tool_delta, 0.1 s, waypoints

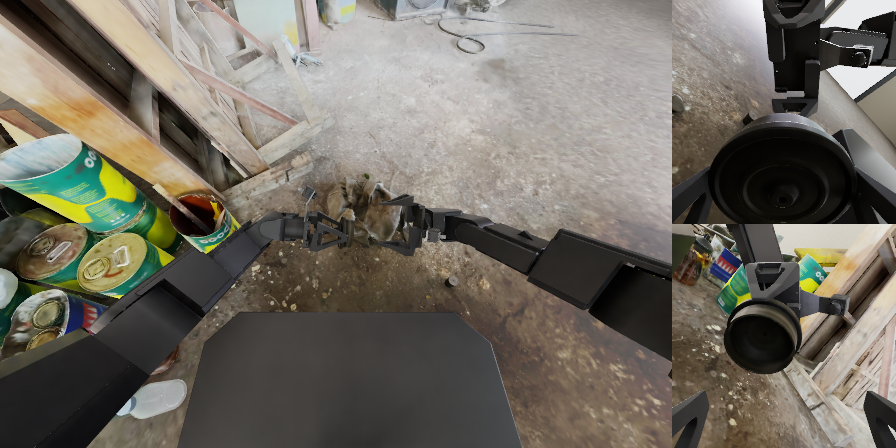R 118 490 285, -100 3 3, 0 -70 72, 99. L 12 505 271, 99 14 -4, 7 -68 -73, 82. Base. Camera 785, 0 86 50, 100 0 0

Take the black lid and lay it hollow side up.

R500500502500500500501 L512503492496508498459 B500500500
